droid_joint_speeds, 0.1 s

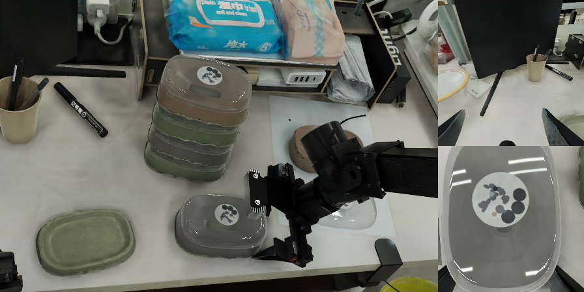R joints 19 102 55 -24 -26 -59, 307 -112 13, 8 51 -86, 99 -14 1, 87. L joints 1 2 1 -5 -6 2, 244 328 142, 98 12 -13, 12 -99 -4, 88. Camera -105 192 772, 59 -27 -76, -17 -96 21

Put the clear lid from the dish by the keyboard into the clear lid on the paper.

[0.01, -0.13, 0.09, -0.23, 0.01, 0.00, 0.00, 0.00, 0.00, 0.00, 0.00, 0.00, 0.00, 0.00]
